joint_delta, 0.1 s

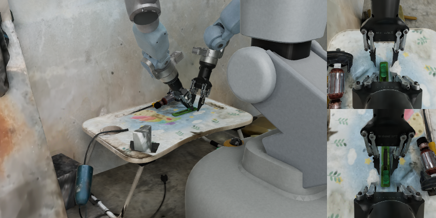R joints 8 60 -91 57 41 -4 -34, 479 -153 12, 0 34 -94, 100 0 0, 43. L joints 4 -84 72 -41 -37 7 35, 479 -124 18, -1 -57 -82, -100 2 0, 30. Camera -593 865 581, 73 -58 -37, -62 -78 0

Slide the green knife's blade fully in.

R528469498546497485495505 L481544497432497524496505
